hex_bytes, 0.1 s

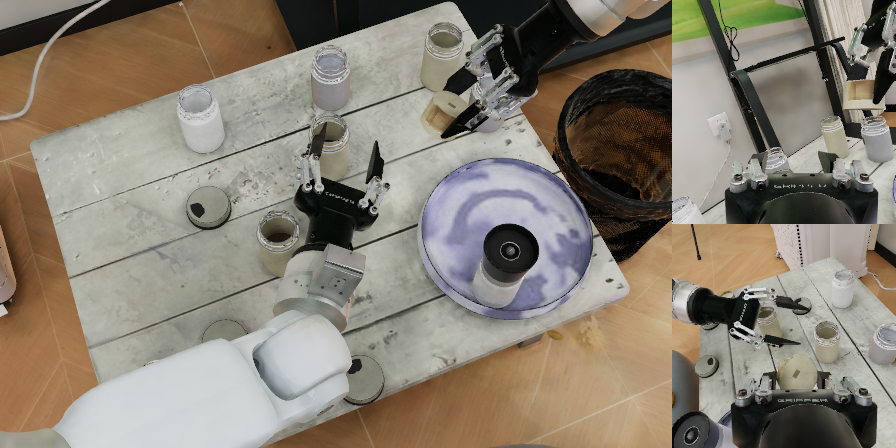R 122 778 536, -66 73 -19, -10 16 98, 46. L 16 813 530, 16 15 97, 93 30 -20, 62. Camera 1265, 0 89 46, 100 0 0

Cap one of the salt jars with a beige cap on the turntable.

7AB82C7C37CA7C97BAFDD80C7BF8827F67547BF608
